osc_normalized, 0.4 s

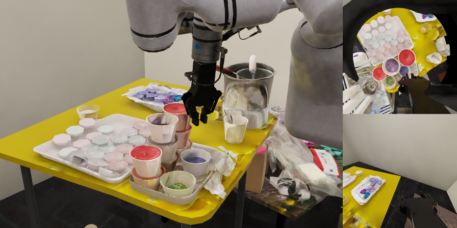R 528 -429 154, 78 29 -55, 36 -93 2, 62. L 228 179 132, 10 -7 -99, -41 -91 2, 17. Camera -139 820 462, 52 -75 -40, -82 -57 0

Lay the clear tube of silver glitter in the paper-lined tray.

[0.000, 0.000, 0.000, 0.000, 0.000, 0.000, -1.00, -0.011, -0.193, -0.178, 0.049, 0.043, 0.015, 0.49]
